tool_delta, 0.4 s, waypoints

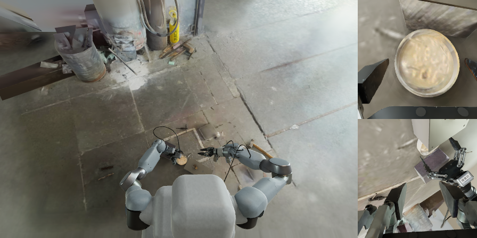R 181 1367 316, -82 55 13, -47 -55 -69, 49. L 30 1474 274, 59 79 -19, -31 -1 -95, 101. Camera 1499, 0 91 41, 100 0 0

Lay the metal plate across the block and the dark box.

R526495487492501521493 L529517454511503488501
